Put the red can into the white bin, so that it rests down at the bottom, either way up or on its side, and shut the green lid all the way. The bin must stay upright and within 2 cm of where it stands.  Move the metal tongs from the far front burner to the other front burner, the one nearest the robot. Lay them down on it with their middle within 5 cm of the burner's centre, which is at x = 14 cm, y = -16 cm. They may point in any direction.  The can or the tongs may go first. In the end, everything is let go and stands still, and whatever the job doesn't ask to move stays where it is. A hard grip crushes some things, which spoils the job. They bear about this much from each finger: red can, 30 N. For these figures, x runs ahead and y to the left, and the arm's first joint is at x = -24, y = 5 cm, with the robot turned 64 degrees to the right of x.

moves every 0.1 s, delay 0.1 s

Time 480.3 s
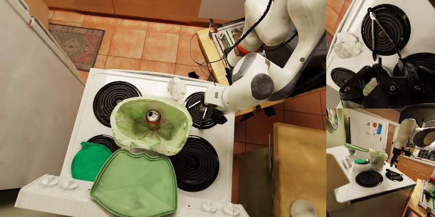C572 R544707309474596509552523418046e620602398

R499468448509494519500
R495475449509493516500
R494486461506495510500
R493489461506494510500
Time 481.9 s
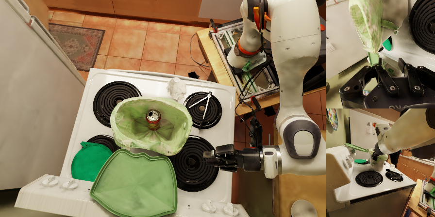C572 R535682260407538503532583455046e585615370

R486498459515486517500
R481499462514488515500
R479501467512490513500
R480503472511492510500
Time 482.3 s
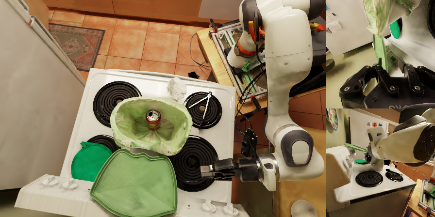C572 R530679249402519493520592467046e583620364

R484504475510493507500
R491506481508495503500
R493506484507495502500
R494507485507495501500
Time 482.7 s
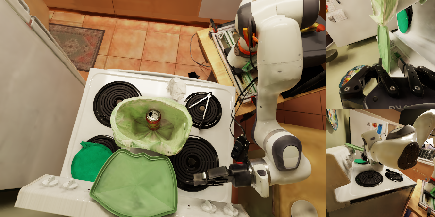C572 R524678244401510489513595471046e581623361

R494507486507496501500
R494508487507496500500
R495509488506496500500
R495509488506496500500
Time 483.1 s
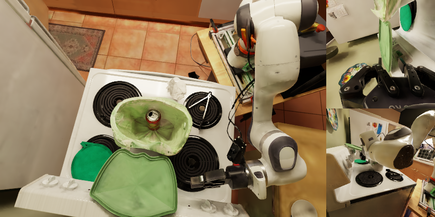C572 R521677241401507487511596473046e581624361

R495509488506496500500
R496510489506497500500
R498510491506497499500
R500511492506498499500
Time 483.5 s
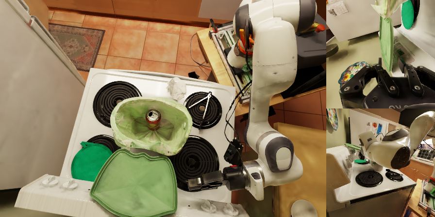C572 R519676240401506485509596473046e580625360

R502510493506498499500
R503510493506498499500
R503510494506498498500
R502510494506498498500
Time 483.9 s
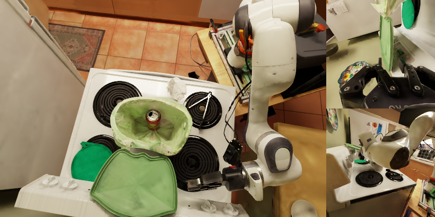C572 R519677239401505484509596474046e580625360

R502509495504499498500
R501506497503500499500
R501504499
R500502500
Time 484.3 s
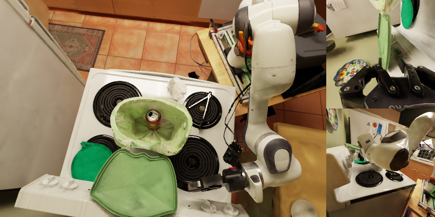C572 R519678238402506483510597479046e580626359

hold
R500500502
R500500502
hold
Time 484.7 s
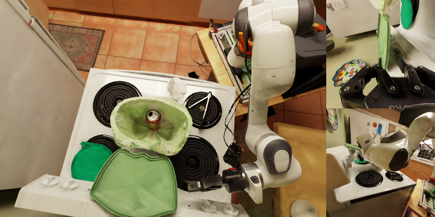C572 R519679238402507484510597479046e580626359

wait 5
R490500500
R480501498
R473501496
R471501495
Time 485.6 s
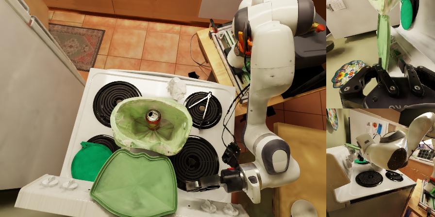C572 R517679238402507484511597479046e580626359

R474502494
R478503493
R485503493
R487503493
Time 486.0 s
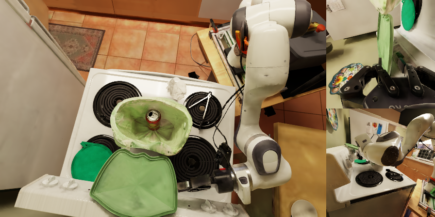C572 R510679238401508485511597478046e578627359

R488503493
R487502494
R486502494
R485502494
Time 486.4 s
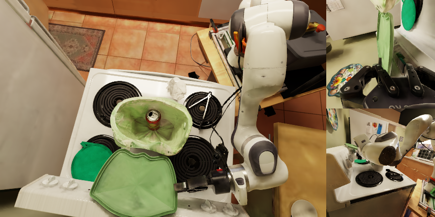C572 R508680237401508485511597478046e577628358

R486502494
R489502495
R492502495
R495502495
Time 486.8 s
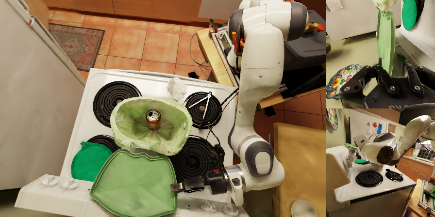C572 R506680237401508485511597478046e577629358

R496502496
R496501496500498501460
R496501496500498501460
R496502497500499501460
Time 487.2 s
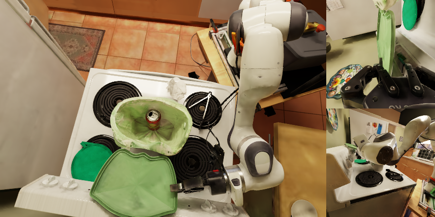C572 R505680236402508484511597479038e576629358

R497502498500499500467
R499501498500500500476
R500500499500500499485
R501500499500500499488
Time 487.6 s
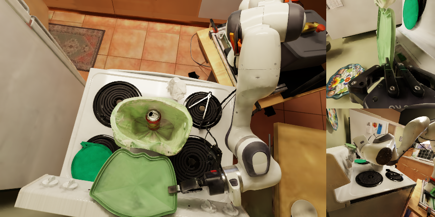C572 R504680236402507484511597479012e575630358

R502500499500500500488
R502500500500500500488
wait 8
R500496501496500501490
R500492502492500502490
R501484504485500503490
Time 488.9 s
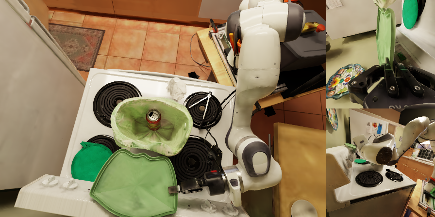C572 R504680235402508483511597478012e575630358

R501478506479500504490
R501472511475500505490
R501469515473501506490
R502468519472500506490
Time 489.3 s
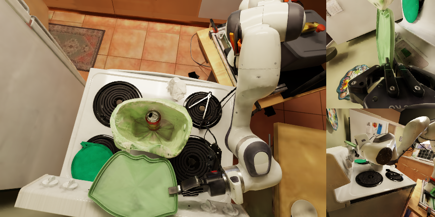C572 R504676235402503483510592461012e575630358

R503468522471500506490
R504469524471500506490
R504469526471500507490
R504471528471500507490
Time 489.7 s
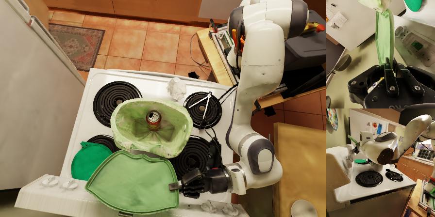C572 R504669238401495484506578438012e577627360

R504473529472499507490
R504475531472499507490
R504476532472499507490
R504478533472499507490
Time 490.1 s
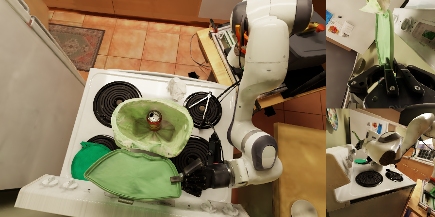C572 R505663243402486488502559419011e578625362

R505480534472499507490
R505482535472499507490
R505484535472499506490
R504487536472499506490
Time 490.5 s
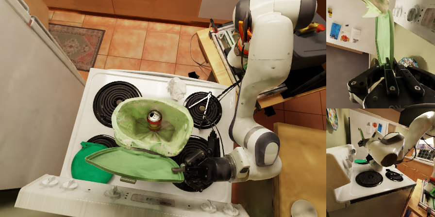C572 R506659250403479493499536407011e580623363

R504489536472499506490
R504491537472499506490
R504493538472499506490
R503496539472499505490
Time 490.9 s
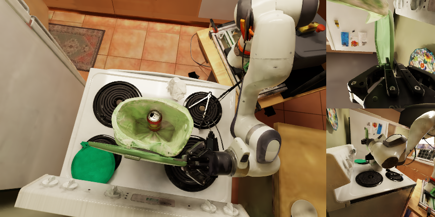C572 R508656257404472499498510400011e580621364

R503498540472500505490
R503500540472500504490
R503502538473500504490
R502503532479500503490
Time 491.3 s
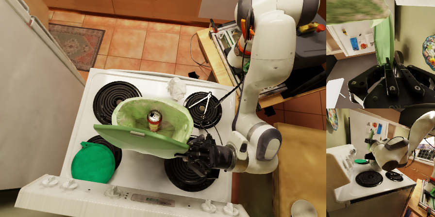C572 R509656265405468506499483402011e581621365

R501504529482501502490
R500504527485501502490
R500504526486501502490
R500505524487501501490
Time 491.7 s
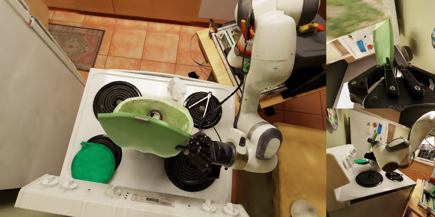C572 R510657270406467511501466406011e581621365

R499504521490501501490
R499505520490501501490
R499506521490501501490
R499506521489501501490e492500505
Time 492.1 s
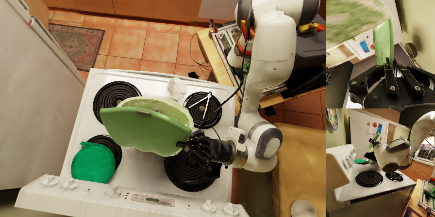C572 R510657273407467514502458409011e580621365

R499505518492501500490e492500505
R498505515494502500490
R498504512497501500490
R498504510
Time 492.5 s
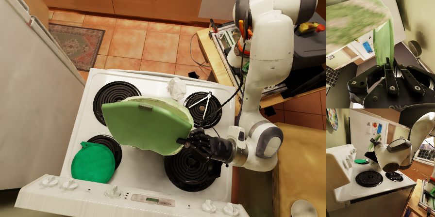C572 R510658275407468516501452412011e579621366

R498504510
R498504510
R497504509
R497503507
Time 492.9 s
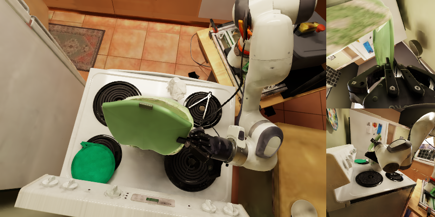C572 R510658276407468517501451413011e579621366

R498503506
R497502505
R497502504
R497502504
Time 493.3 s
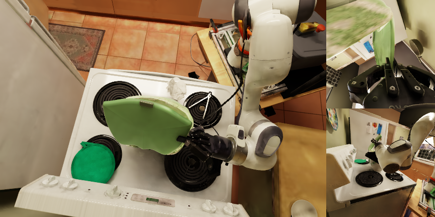C572 R511658277407468517502450413011e579621366

R497502503
R498501503
R498501503
R498501503
R498501503
R498501502
R498501502
R498501502
R498501502
R498501502
R498501502
R498501502500501500529
R498501502500501500529
R498501502500501500528
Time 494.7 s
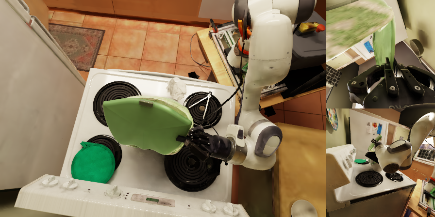C572 R510659277407468517501451413016e578621366

R502498498500500500519
R505495494499499501511
R506494493
R506494494
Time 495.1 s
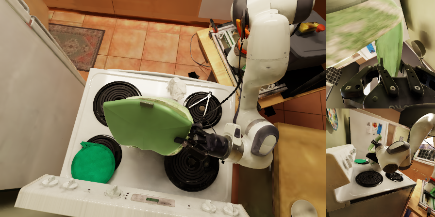C572 R508660279407468518500451413040e578621367

R505494495
R502495497
R500496498
R498497500
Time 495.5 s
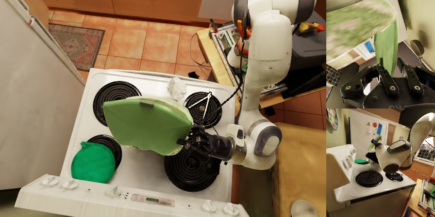C572 R510659277407468518501451413040e578621366

R498499500
hold
R511500498501499497500
R524500495502498495500
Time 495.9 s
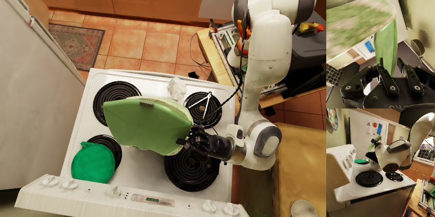C572 R510659278407468518500450413040e579621366

R535499492504497489500
R542497490506496483500
R533492489508495478494
R521488490509494476494
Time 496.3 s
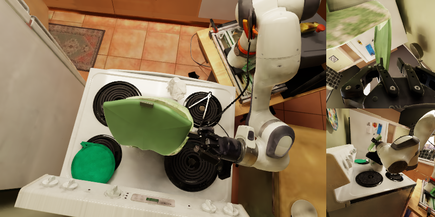C572 R519659275404477516497452413039e582619367

R508486491509493475492
R499486492509493474500
R495487493509493474493
R494489493510493474500
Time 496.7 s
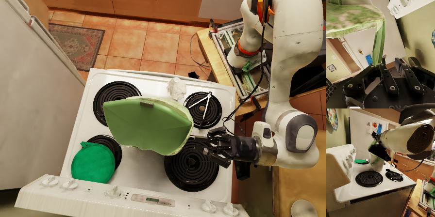C572 R523655271400500509492459409029e588612375

R492490495510493474493
R490492496509492474500
R484493500509492474491
R479493503509492474500
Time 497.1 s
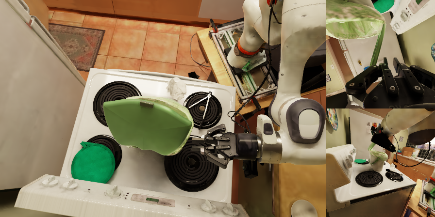C572 R520652270403525505488469406021e593607382

R476494506509492474492
R474494507509492475500
R475497509508492475492
R475499512508491474500
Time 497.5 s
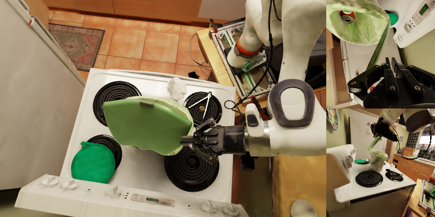C572 R512650272413549503486480403012e595605387

R479507521507492477500
R483511530506492480500
R490511526504494487500
R497515532504496493500
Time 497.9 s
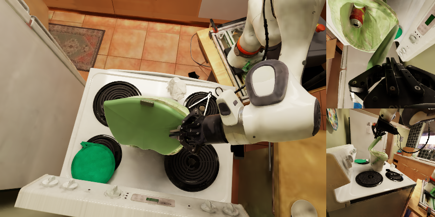C572 R505652278427568501488489401009e596604389

R503522537504497496500
R506522533504498498500
R506526538503499500500
R506530540503499501500
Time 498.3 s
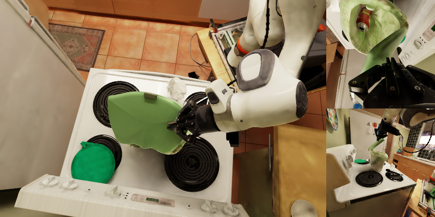C572 R504656284431573500491491401009e604603391

R505526535
R505531535503499502500
R507536533
R507532526
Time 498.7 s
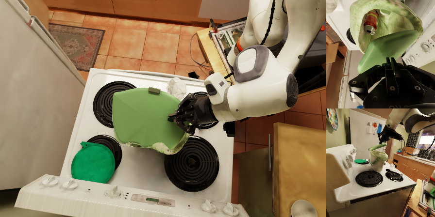C572 R505663293431572500491492401009e613602393

R507536523
R507535519
R506533516
R505531513
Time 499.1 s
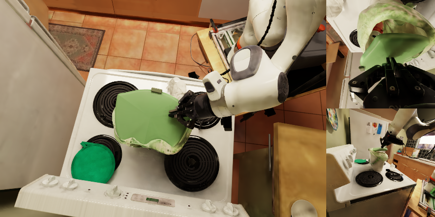C572 R506672298431572501492493401009e617602394

R504527510
R503520507
R502518506
R501517505
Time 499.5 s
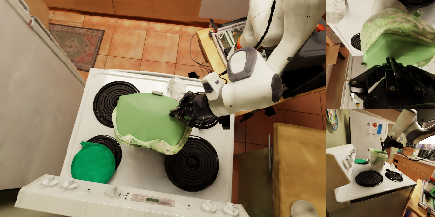C572 R507678301431573501491493401009e618602394

R501517504
R501514503e505502495
R501514502e504502495
R500514502
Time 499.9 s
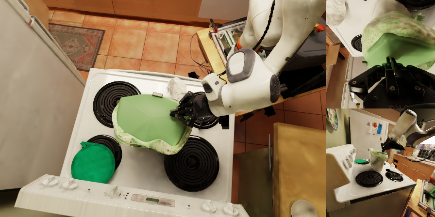C572 R507681301431572501491493401009e618602394

R500515503
R500516504
R499513503
R499511503
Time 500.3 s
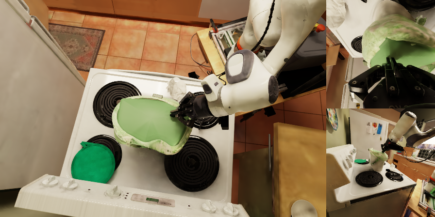C572 R507683302431572501491493401009e618602394

R499508502
R499507501
R499507501
R499507501
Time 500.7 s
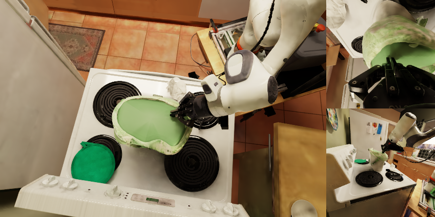C572 R507684302431572501491493401009e618602394

R499506502
R499504502
R500504502
R501504502
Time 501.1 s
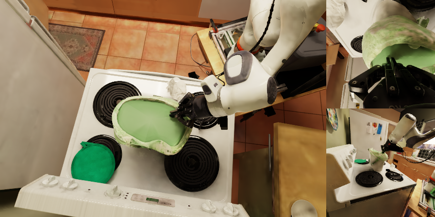C572 R507685302430571501492493401009e619603393

R501504501
R501504501
R501503500
R501503500
R501503500
R501503500
R501503500
R501503500
R505492501
R509481502
R515470504500500499514
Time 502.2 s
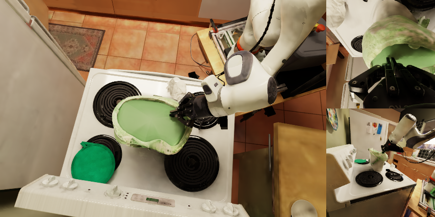C572 R507685302430571501492493401009e620603393

R520458506500500499514
R522453507501500501527
R523453508501500502518
R522457508501500502533
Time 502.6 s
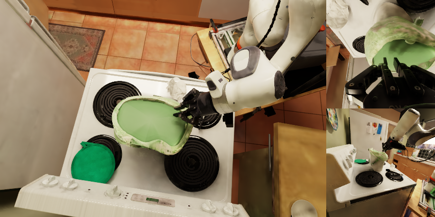C572 R511679303431573500491492401026e624603395

R521462509501500501526
R521464509501500500534
R520465509501499500525
R521465508501499500532
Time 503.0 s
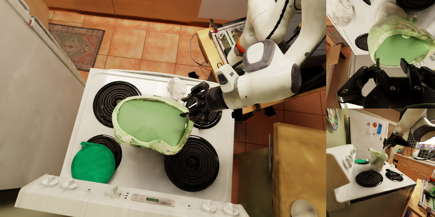C572 R516671304431572501491492401060e631604398

R521465508501499500524
R517472507501499500515
R513478505501499500506
R509483504
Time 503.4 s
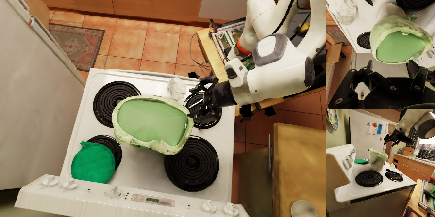C572 R520666306430571501491492401088e635605401

R507486503
R507487502
R507487502
R506487501
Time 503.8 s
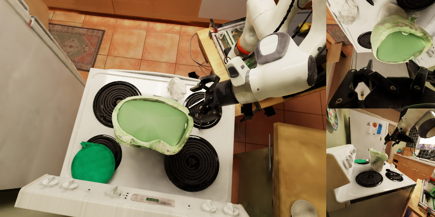C572 R520665306430571501491493401088e637605401

R504489500
R502493499
R500497498
R499500498
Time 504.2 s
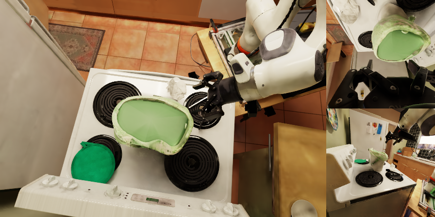C572 R522662307430571501492493401088e638606403

R498502498
R498502498
R498502498
R498502498
R498501499
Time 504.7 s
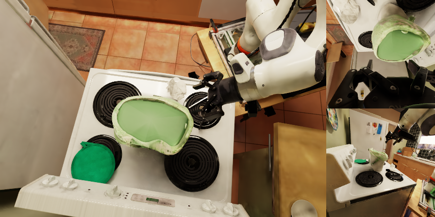C572 R522662307430572501492493401088e638606403

hold
hold
hold
hold
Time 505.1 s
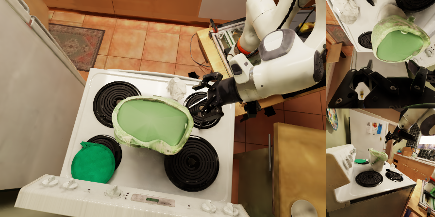C572 R522662307431572501492493401088e637605403

hold
hold
hold
hold
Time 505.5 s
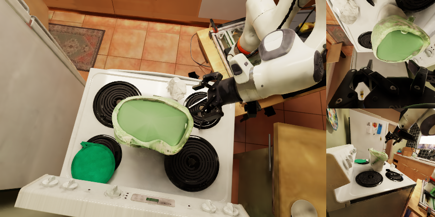C572 R522662307431572501492493401088e637605403

hold
hold
hold
hold
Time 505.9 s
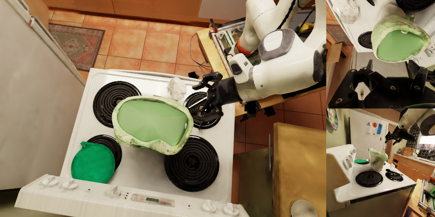C572 R522662307431572501492493401088e637605403

hold
hold
hold
hold
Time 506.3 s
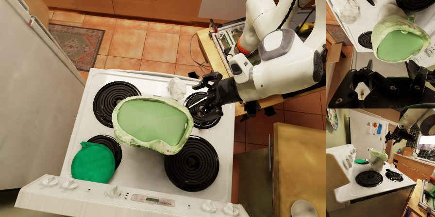C572 R522662307431572501492493401088e637605403

done
